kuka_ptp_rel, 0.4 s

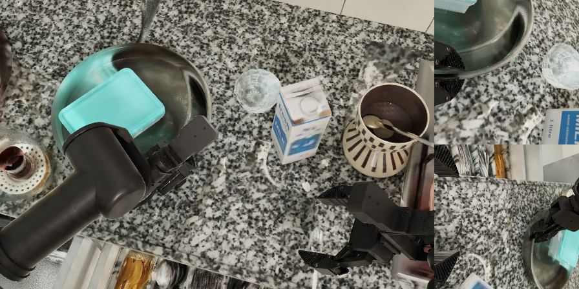R joints -48 -48 55 -103 -25 34 54, 457 -70 132, 3 70 -71, 100 -5 0, 97. L joints -33 32 -34 -103 41 80 16, 539 200 46, 54 -4 -84, -47 -84 -26, 7. Camera 165 -1 1062, 38 13 -91, 33 -94 0

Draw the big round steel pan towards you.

R: GRIP(96.9)
L: PTP_REL {A1 0.28, A2 -4.86, A3 2.15, A4 2.06, A5 5.62, A6 1.76, A7 10.88}
L: GRIP(0.0)
